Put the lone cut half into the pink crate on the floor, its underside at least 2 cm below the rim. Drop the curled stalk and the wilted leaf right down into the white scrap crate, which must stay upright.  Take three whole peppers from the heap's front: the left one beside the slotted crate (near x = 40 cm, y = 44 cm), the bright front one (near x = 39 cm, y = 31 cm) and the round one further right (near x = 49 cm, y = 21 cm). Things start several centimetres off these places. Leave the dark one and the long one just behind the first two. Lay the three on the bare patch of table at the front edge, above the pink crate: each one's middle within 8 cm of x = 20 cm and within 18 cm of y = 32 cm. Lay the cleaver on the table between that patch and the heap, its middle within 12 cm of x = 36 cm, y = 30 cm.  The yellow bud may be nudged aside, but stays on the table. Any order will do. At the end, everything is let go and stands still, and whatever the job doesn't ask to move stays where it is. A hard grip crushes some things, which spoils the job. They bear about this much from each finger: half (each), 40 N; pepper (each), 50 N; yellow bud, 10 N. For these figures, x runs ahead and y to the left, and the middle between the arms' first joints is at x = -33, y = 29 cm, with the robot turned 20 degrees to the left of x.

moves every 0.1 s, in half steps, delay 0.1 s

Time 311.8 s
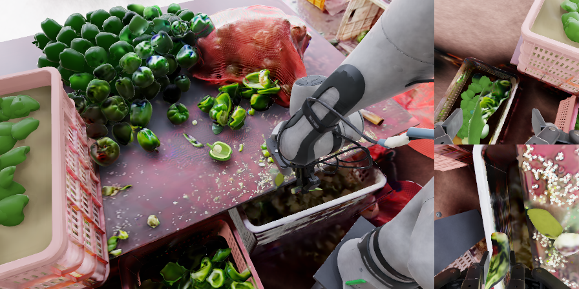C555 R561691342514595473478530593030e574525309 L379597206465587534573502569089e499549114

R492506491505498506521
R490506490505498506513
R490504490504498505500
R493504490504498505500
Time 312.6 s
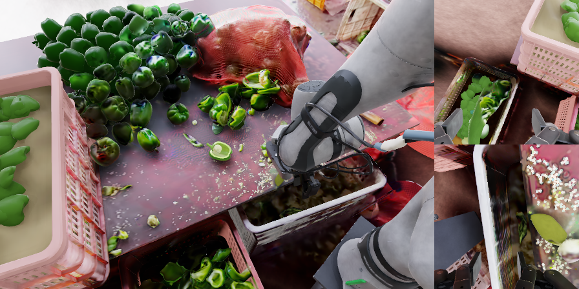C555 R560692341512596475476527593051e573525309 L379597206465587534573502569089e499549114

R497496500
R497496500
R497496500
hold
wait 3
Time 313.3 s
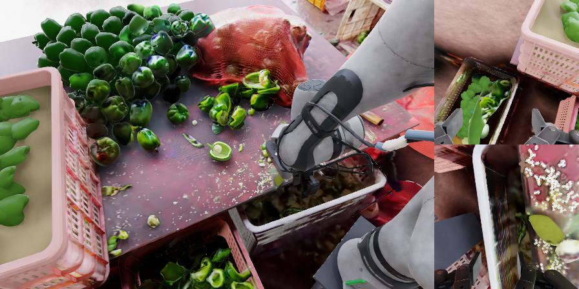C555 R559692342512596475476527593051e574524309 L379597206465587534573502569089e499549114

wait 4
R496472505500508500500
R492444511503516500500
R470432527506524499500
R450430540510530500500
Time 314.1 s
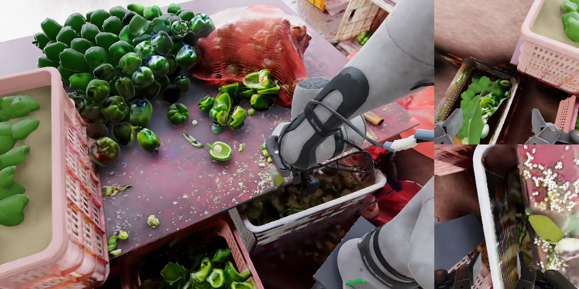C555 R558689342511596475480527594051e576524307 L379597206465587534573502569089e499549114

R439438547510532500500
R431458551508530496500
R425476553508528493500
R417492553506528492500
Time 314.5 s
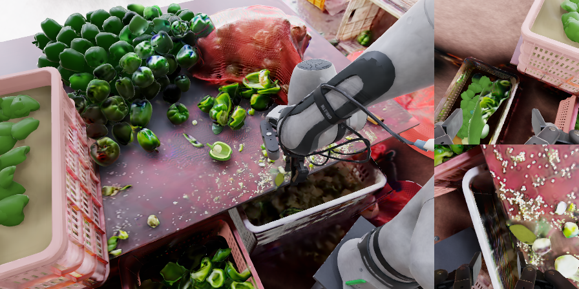C555 R549680348505598479494521598051e583521301 L379597206465587534573502569089e499549114

R437502540503520492500
R439510541503520492500
R435514546503524492500
R422512554503526492500
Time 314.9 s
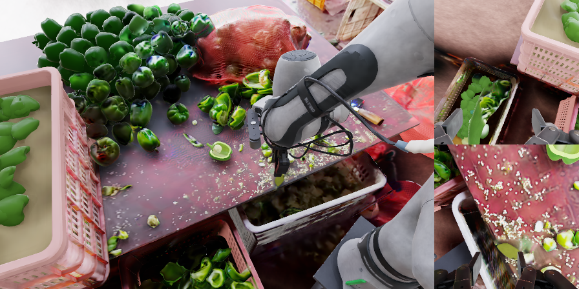C555 R539678353502598482504518598051e579522302 L379597206465587534573502569089e499549114

R438514546503520492500
R434516548503522492495
R431516548503524492495
R419514554503526492500
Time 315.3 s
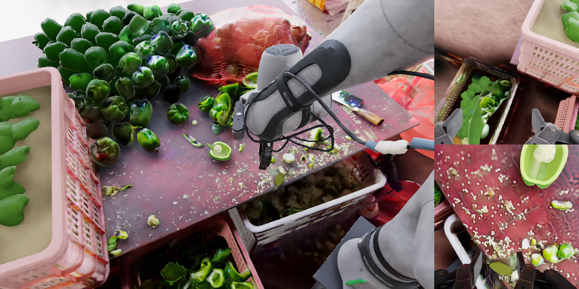C555 R529677358501599485514515598048e574523305 L379597206465587534573502569089e499549114

R436516545503520492500
R434516545503522492500
R429518547503524492500
R419516554503526492500
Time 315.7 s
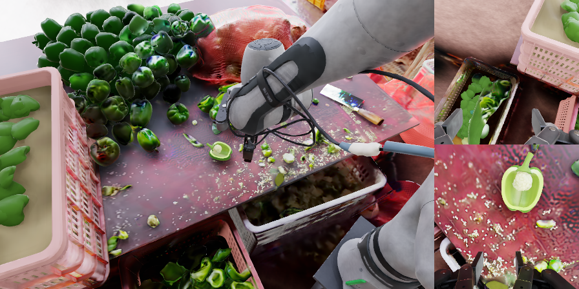C555 R519677364500599488524512596046e568526307 L379597206465587534573502569089e499549114

R436518542502520494500
R434520545502522494500
R429520547503524492500
R417518553505528494500
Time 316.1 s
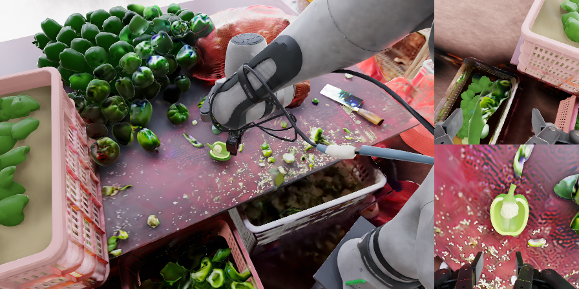C555 R508676370498600491535509593046e561528309 L379597206465587534573502569089e499549114

R435520543503520492500
R432522544503522492500
R429522547503524492500
R419520554505526494500
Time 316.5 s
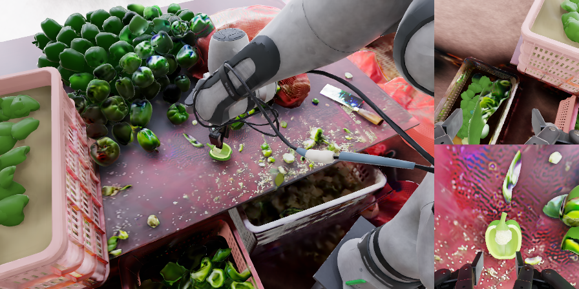C555 R499675375498600494544506590046e556531311 L379597206465587534573502569089e499549114

R436522545502520494500
R434526545502520494500
R436530545502522494500
R435530546503522492500
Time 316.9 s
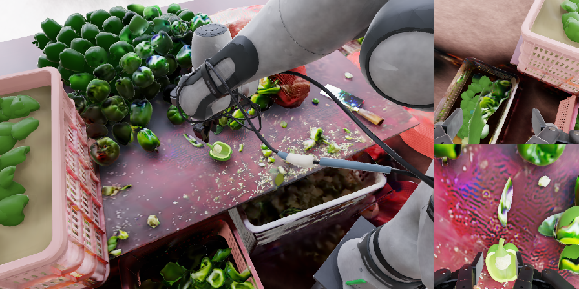C555 R489675381497600497552504585046e551535313 L379597206465587534573502569089e499549114

R440532543503518492500
R455532534500514493500
R466536529500512493500
R474540528500510493500
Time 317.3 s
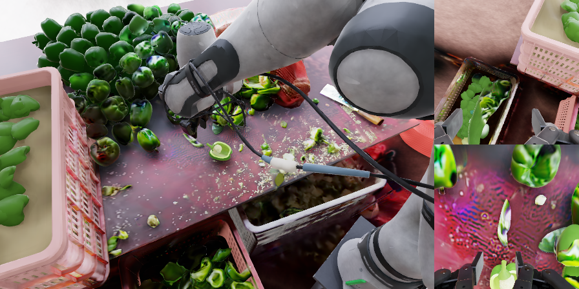C555 R481676385497600499559502581046e546539314 L379597206465587534573502569089e499549114

R478540523499508494500
R480540520499506494500
R481538518499506494500
R482538517499506494500
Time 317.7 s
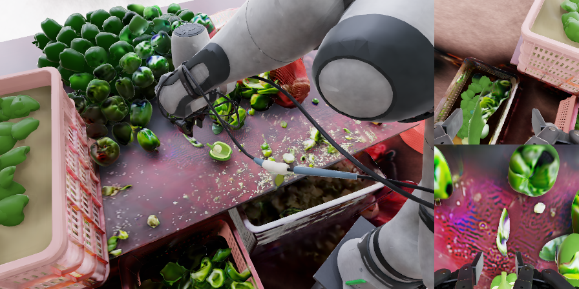C555 R478678387498600500560502580046e543541316 L379597206465587534573502569089e499549114

R481536516499506494500
R482536514499506494500
R486532512499506494500
R493530510499504494500
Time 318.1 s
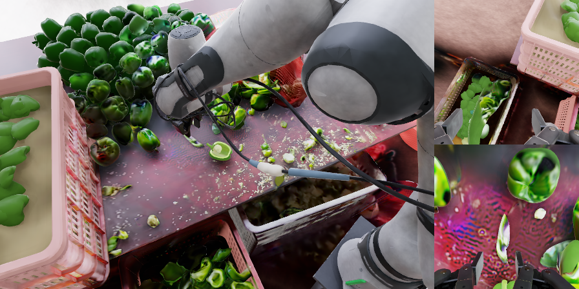C555 R476680389498600500562501579046e541543317 L379597206465587534573502569089e499549114

R497526508498504493500
R498524506496504495500
R498524506498504496500
R500524507498504496500
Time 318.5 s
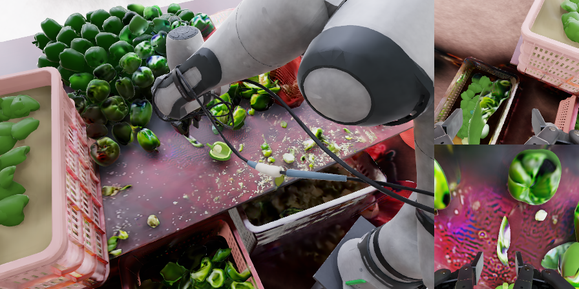C555 R475680389498600500562501578046e540544317 L379597206465587534573502569089e499549114

R500522507
R500518507
R500510507
R501502506
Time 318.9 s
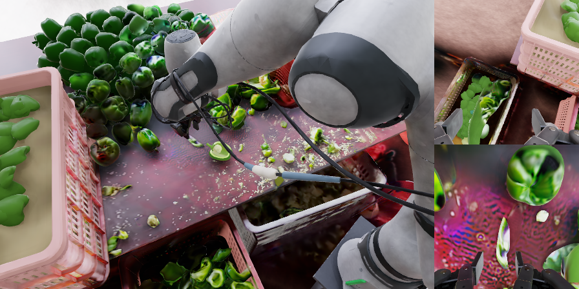C555 R475683389500600499563501578046e538546318 L379597206465587534573502569089e499549114

R502496504
R504492501
R503494500
R502494497
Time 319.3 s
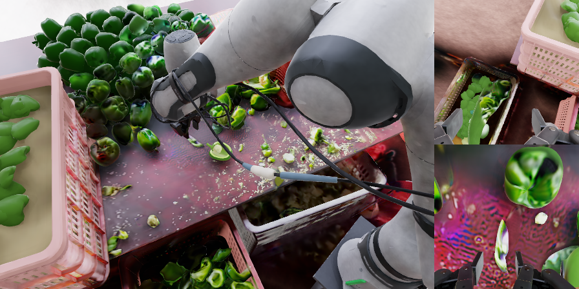C555 R474684390500600499563500577046e538547318 L379597206465587534573502569089e499549114

R504496495
R504496495
R504496495
R504496495
R504496495
R504496495
R504498495
R504498495
R504500495
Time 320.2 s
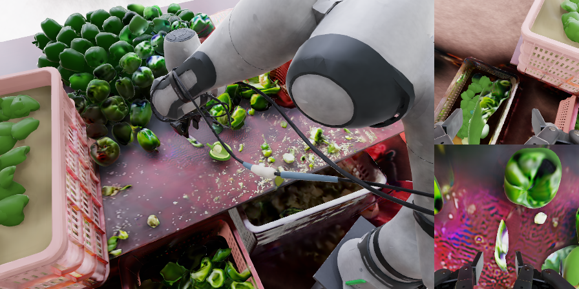C555 R474683390500600499563501577046e538547318 L379597206465587534573502569089e499549114

hold
hold
hold
hold
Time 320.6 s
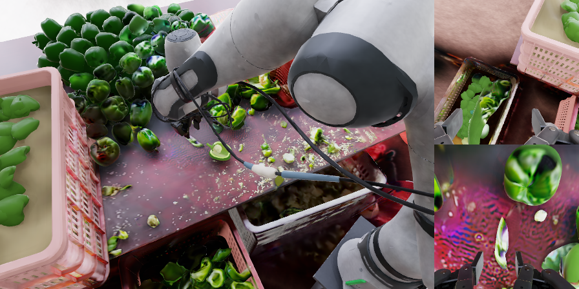C555 R475683389500600499564501577046e538546318 L379597206465587534573502569089e499549114

hold
R497506500
R497512500
R497518500501502498500
R496524502
R495522504
R495526506
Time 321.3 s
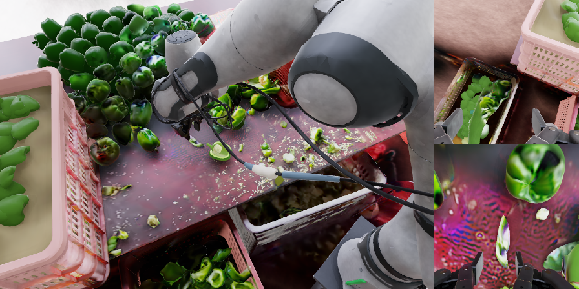C555 R475684388500600498563501577046e538547318 L379597206465587534573502569089e499549114

R494530508
R493534510
R492536511
R490536513
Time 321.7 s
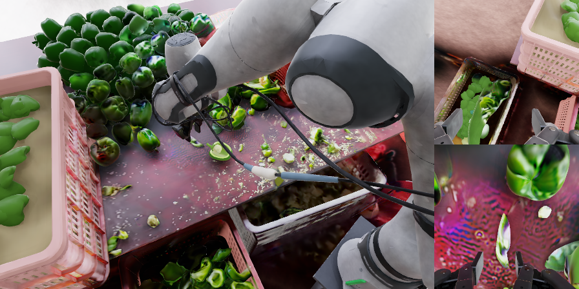C555 R476686388501600498563501577046e538547318 L379597206465587534573502569089e499549114

R489532514503504502500
R488532513505504504500
R486534515505504504500
R489536514
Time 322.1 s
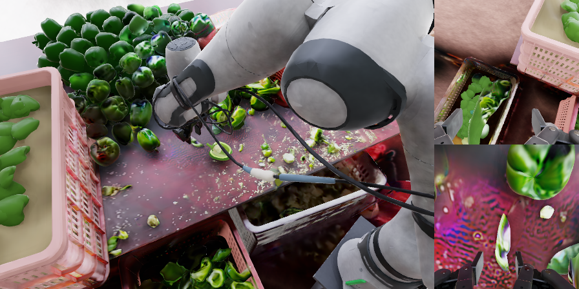C555 R476688388501600498563500577046e537548319 L379597206465587534573502569089e499549114

R489538514
R489538514
R489532514
R489528514
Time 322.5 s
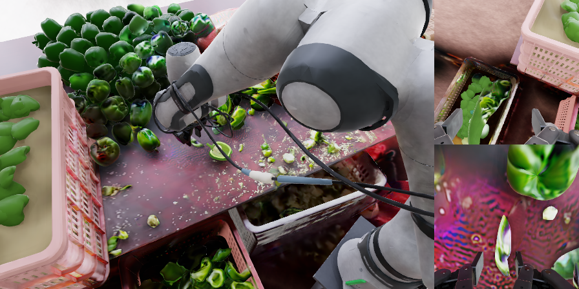C555 R476691387501600499564500577046e536550319 L379597206465587534573502569089e499549114

R488524516
R488524516
R488524516
R488524516
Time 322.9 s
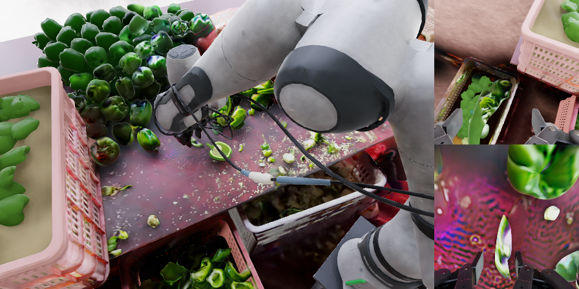C555 R476693387501600499564500577046e535551320 L379597206465587534573502569089e499549114

R488524516
R487524518
R487524518
R487524518
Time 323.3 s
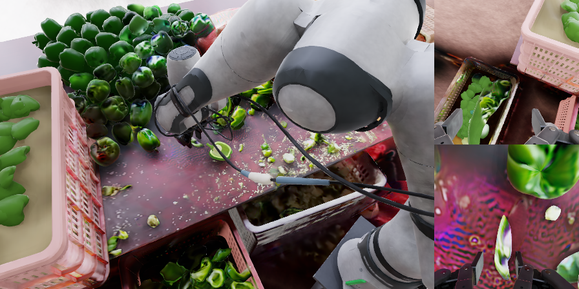C555 R476694387501600499564500577046e535551320 L379597206465587534573502569089e499549114

R487524518
R487524518
R487524518
R486526519
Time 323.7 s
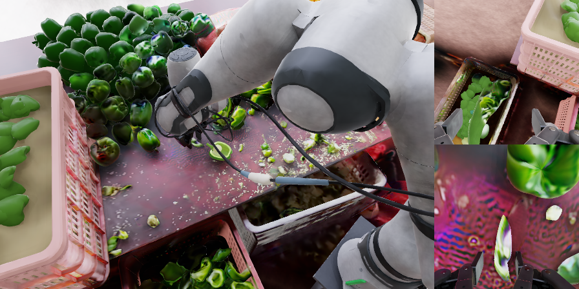C555 R476694387501600499564500577046e535551320 L379597206465587534573502569089e499549114

R486526519
R486526519
R486528519
R484528518
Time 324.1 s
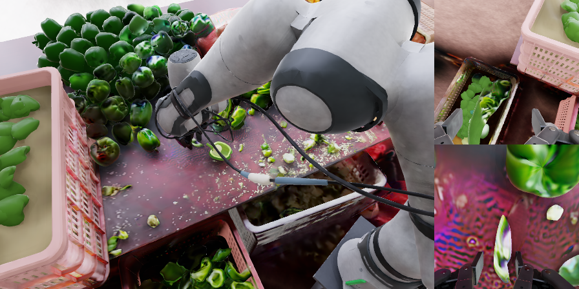C555 R477695387501600499564500577046e534552320 L379597206465587534573502569089e499549114

R484530518
R486532519
R486536519
R500500500500500500500
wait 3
R500498500
R500494500
R500496500
R502496501
R503498500500500500460
R503500500500500500460
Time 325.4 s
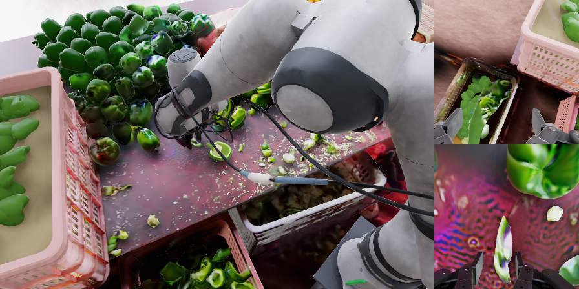C555 R476695387501600499564500577044e534552320 L379597206465587534573502569089e499549114

R503500500500500500460
R502500501500500500468
R502500501500500500478
R502500501500500500479
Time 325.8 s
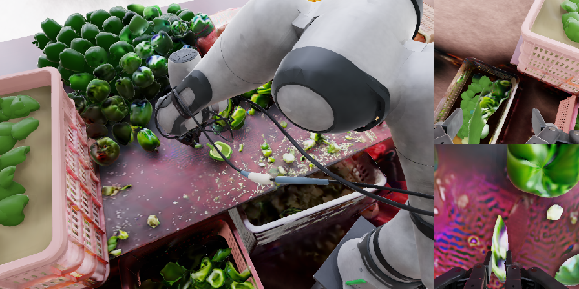C555 R476695387501600499564500577021e535551320 L379597206465587534573502569089e499549114

R500500503500500500479
R500500503500500500479
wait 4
R497470500
R496440502
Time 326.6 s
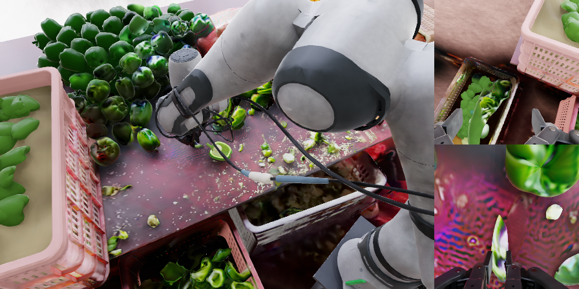C555 R477695387501600499564500577021e535551320 L379597206465587534573502569089e499549114

R492412501
R490396500
R497420500
R502454501
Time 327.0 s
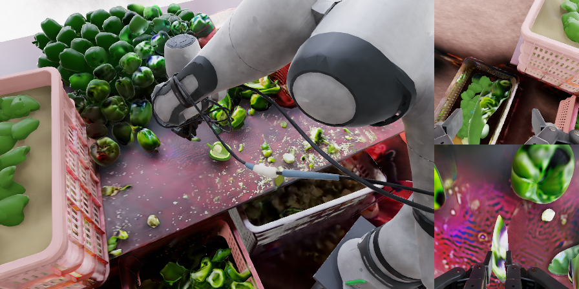C555 R474684387499600499563501578021e538547319 L379597206465587534573502569089e499549114

R507486500501504496490
R508506499502504494490
R510510500502504494490
R507508500502504494490
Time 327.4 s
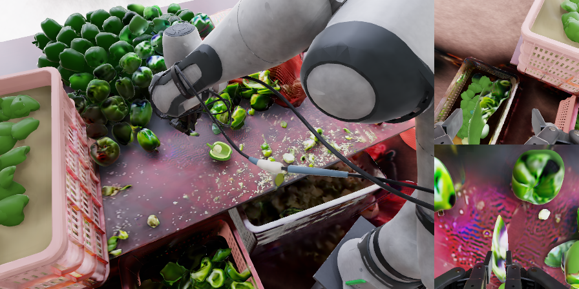C555 R474679387499600498563502578021e541544317 L379597206465587534573502569089e499549114

R504506501
R499506502
R499506502
R498504503
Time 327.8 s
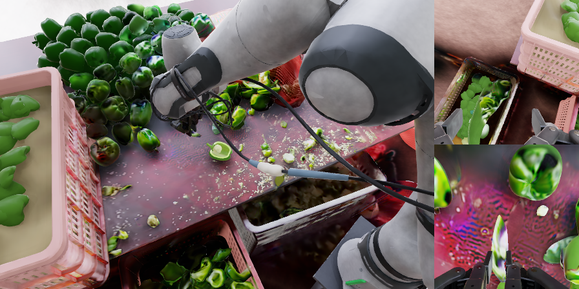C555 R475679387501600499564500577021e540544317 L379597206465587534573502569089e499549114

R498502503
R496500505
R496498505
R495498504
R495500504
R496500502
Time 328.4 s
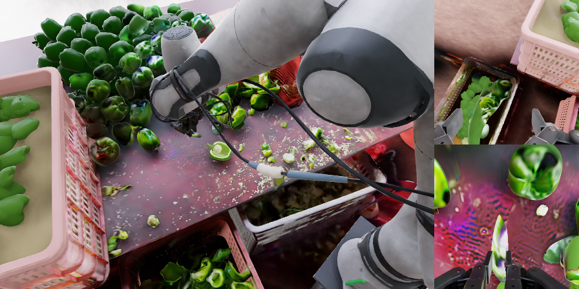C555 R475680387502600499564500577021e540544317 L379597206465587534573502569089e499549114

hold
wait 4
R524500481496490502490
R549500465493480502490
R573498447490472503490
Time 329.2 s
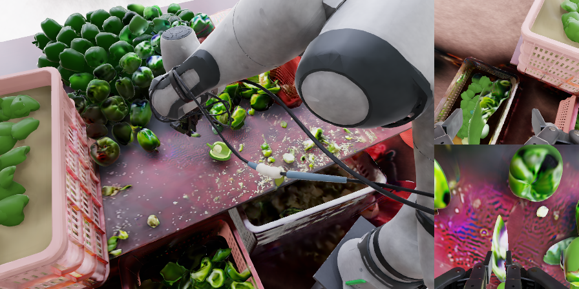C555 R475680387502600499563500578021e540544317 L379597206465587534573502569089e499549114

R587494435488466503490
R591486429488464506490
R569480442492472507490
R570480440494472508490
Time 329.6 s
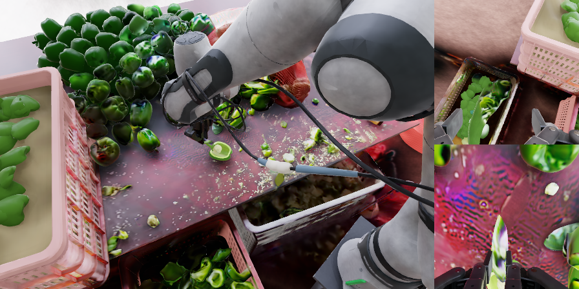C555 R486682381505600493552503585021e544541316 L379597206465587534573502569089e499549114

R573480437493470510490
R580484430493466510490
R564486445496474509490
R567486445496472509490
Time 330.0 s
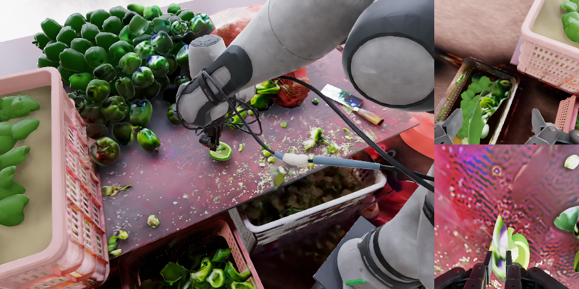C555 R496682373506599488540508591021e550536315 L379597206465587534573502569089e499549114

R571486443494470511490
R581486436494466511490
R564486448497474510490
R567486448497474510490
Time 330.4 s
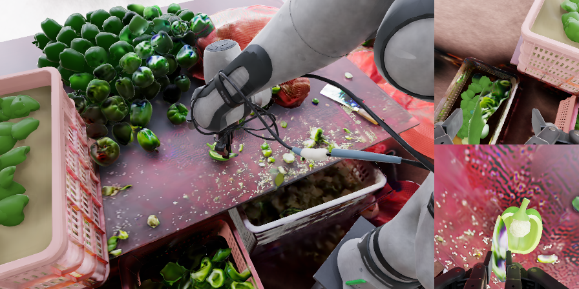C555 R505682366507599484528513595021e555532313 L379597206465587534573502569089e499549114

R571486443496470509490
R580486437494466511490
R563486450496474509490
R564486448497472510490
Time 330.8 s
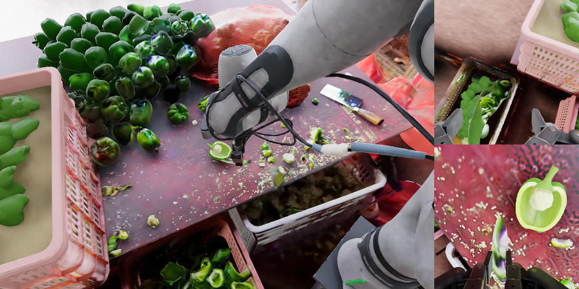C555 R515682359508598481516518597021e561529311 L379597206465587534573502569089e499549114

R569486445496470509490
R580488437496466509490
R563488450498474509490
R565486447497474510490
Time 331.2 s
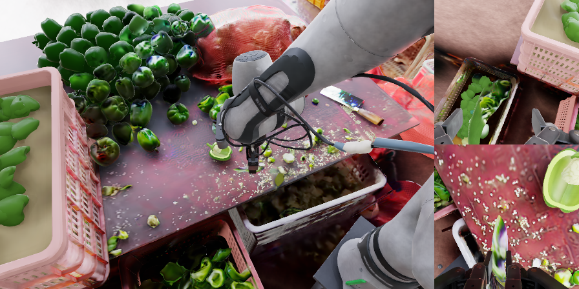C555 R524681353510597477503522597021e566526308 L379597206465587534573502569089e499549114

R568486446497470510490
R579488439494466511490
R563490453497474510490
R561502453497476510490
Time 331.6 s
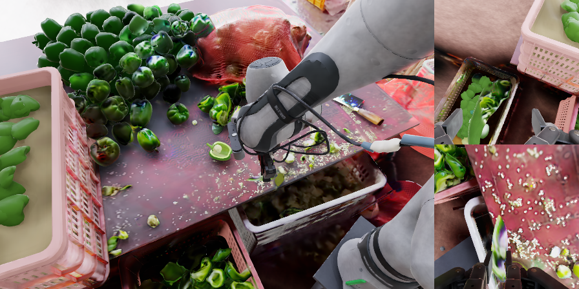C555 R535681345513596474489527596021e571524305 L379597206465587534573502569089e499549114

R558512456498478509490
R557522458498480509490
R551522466501482508490
R538526476501488508490
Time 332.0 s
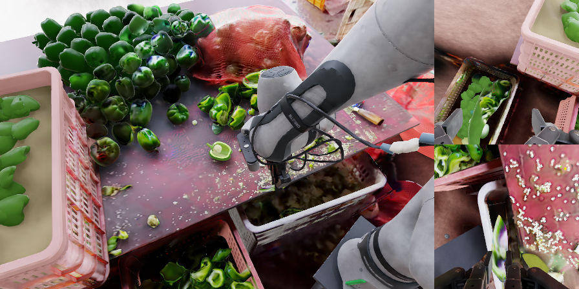C555 R541683339514595472481530594021e574523304 L379597206465587534573502569089e499549114

R526526485503492510490
R519528492504494508490
R515528494504496508490
R512528494502498507490
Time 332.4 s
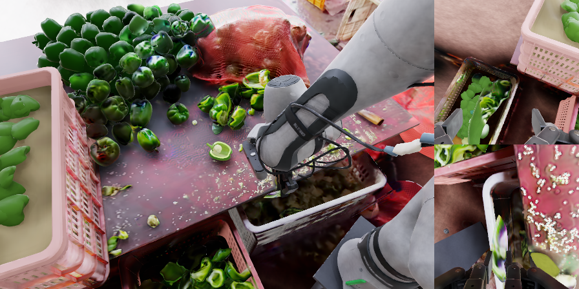C555 R544686337515595473477530593021e573524305 L379597206465587534573502569089e499549114

R509526494502500507490
R508526493502500507490
R508524493501500508490
R505520494501500508490
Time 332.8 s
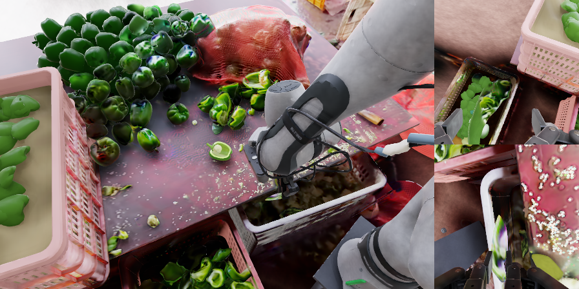C555 R546690337515595473477530593021e570525307 L379597206465587534573502569089e499549114

R502514494502500507522
R501508496504500508522
R500506497504500508522
R499504494504500508513
